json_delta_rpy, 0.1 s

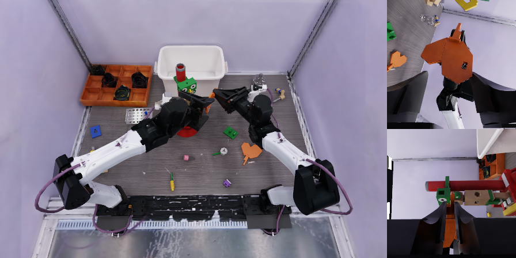R 369 -92 304, 81 59 1, 0 2 -100, 14. L 281 -49 319, 76 -54 -36, 32 -16 93, 75. Camera -171 7 968, 49 -1 -87, -1 -100 0

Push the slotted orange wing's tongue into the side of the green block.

{"right": {"grip": 0.00}, "left": {"position": {"x": 2.2, "y": -2.0, "z": -1.0}, "grip": 0.88}}
